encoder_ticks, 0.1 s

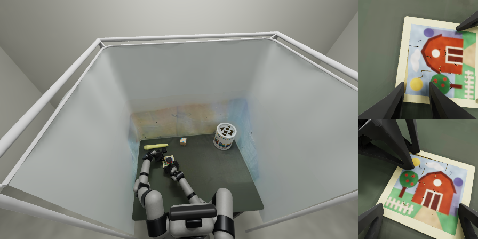R joints 15 -10 -34 -98 -16 43 2, 491 117 17, 71 36 -61, 46 -89 1, 89. L joints -26 21 -14 -65 -22 9 -76, 556 168 19, 6 -57 -82, -97 -21 7, 30. Camera -108 52 1245, 69 -4 -72, -7 -100 -1
2214,1939,1662,933,1860,2537,2068,89,1757,2284,1892,1309,1802,2150,1182,30

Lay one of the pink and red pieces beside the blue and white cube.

2214,1939,1662,933,1860,2537,2068,89,1765,2289,1888,1301,1808,2154,1183,29
